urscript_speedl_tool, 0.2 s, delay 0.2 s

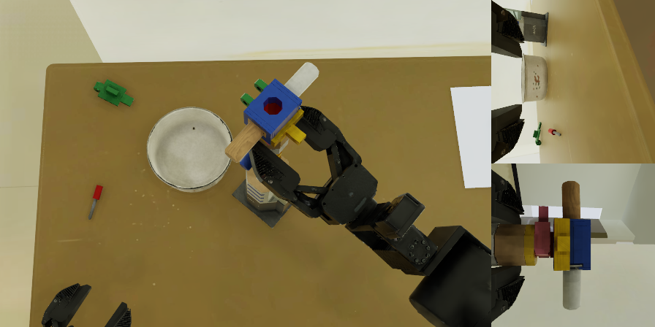R 32 779 267, -74 -24 62, 65 -1 76, 47. L -238 1061 60, 37 49 79, -91 1 42, 59. Camera 1156, 0 96 27, 100 0 0

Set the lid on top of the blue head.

speedl(in_tool([-0.017, 0.000, -0.001, 0.00, 0.00, 0.00]), a=5) # right
rq_move(250) # right
speedl(in_tool([0.000, 0.000, 0.000, 0.00, 0.00, 0.00]), a=5) # left
rq_move(69) # left
